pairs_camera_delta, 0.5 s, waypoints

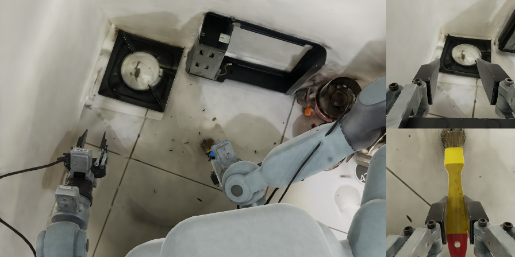R 79 111 1373, -10 -2 99, 90 -43 8, 18. L -233 14 1185, 9 -75 66, 99 10 -2, 42. Camera 1459, 0 -19 -98

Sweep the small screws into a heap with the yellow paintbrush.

R: position x=-21 y=-48 z=-10 rotation rx=-1.4 ry=+1.6 rz=+4.3 grip=-18 | L: position x=+0 y=+0 z=+0 grip=+1
